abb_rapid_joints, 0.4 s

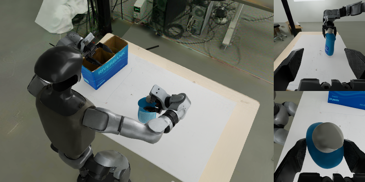R joints -45 -74 45 31 49 -20 91, 245 -198 156, -7 80 -60, 100 9 0, 59. L joints -46 44 -3 1 -36 31 -80, 291 52 264, 3 -99 -15, -100 -3 -3, 77. Camera -276 -453 1083, 49 29 -82, 52 -85 0
T_ROB_R: MoveAbsJ [-44.7,-73.9,44.6,30.7,48.7,-20.3,91.1], vmax, fine, tool0;
T_ROB_R: g_MoveTo 58.8;
T_ROB_L: MoveAbsJ [-45.9,44.2,-3.0,1.5,-35.7,30.5,-79.6], vmax, fine, tool0;
T_ROB_L: g_MoveTo 77.4;

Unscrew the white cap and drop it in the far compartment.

T_ROB_R: MoveAbsJ [-57.3,-71.1,46.4,19.8,43.2,-8.2,90.4], vmax, fine, tool0;
T_ROB_R: g_MoveTo 19.1;
T_ROB_L: MoveAbsJ [-55.7,38.4,-14.5,17.0,-34.3,17.9,-86.6], vmax, fine, tool0;
T_ROB_L: g_MoveTo 69.0;
